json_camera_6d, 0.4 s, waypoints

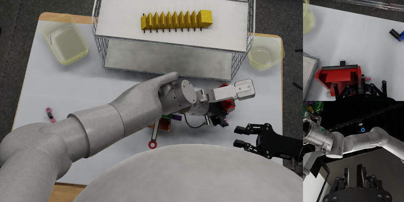R 197 80 790, -97 -23 0, -19 78 -60, 27. L 205 30 1030, 60 14 79, 20 93 -31, 5. Camera 1021, 0 -32 -95
{"right": {"position": [0.197, 0.080, 0.790], "rotation": [-0.137, 0.581, 0.802, -0.185, 0.781, -0.597], "gripper": 0.027}, "left": {"position": [0.205, 0.030, 1.030], "rotation": [0.775, -0.345, -0.530, 0.200, 0.929, -0.313], "gripper": 0.005}}

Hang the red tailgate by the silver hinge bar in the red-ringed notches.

{"right": {"position": [0.197, 0.080, 0.790], "rotation": [-0.134, 0.587, 0.798, -0.192, 0.775, -0.602], "gripper": 0.026}, "left": {"position": [0.206, 0.018, 1.002], "rotation": [0.769, -0.342, -0.540, 0.195, 0.930, -0.311], "gripper": 0.000}}
